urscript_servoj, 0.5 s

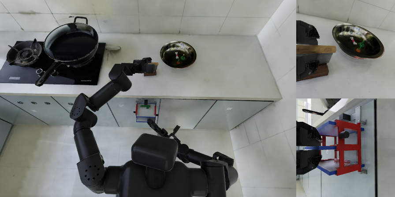R joints -18 -38 73 -96 -124 -16 28, 400 31 -189, 70 72 0, 0 0 -100, 7. L joints -82 30 -69 -85 4 34 -43, 702 33 100, 64 -48 -60, -70 -4 -71, 20. Camera -13 26 961, 47 1 -88, 3 -100 0
servoj([-0.3133, -0.6664, 1.2766, -1.6669, -2.1647, -0.2827, 0.4901]) # right
rq_move(233) # right
servoj([-1.4338, 0.5303, -1.2007, -1.4799, 0.0725, 0.5889, -0.7540]) # left
rq_move(193) # left

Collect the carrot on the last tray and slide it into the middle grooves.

servoj([-0.3501, -0.6458, 1.2599, -1.6177, -2.1869, -0.2450, 0.4854]) # right
rq_move(255) # right
rq_move(236) # left
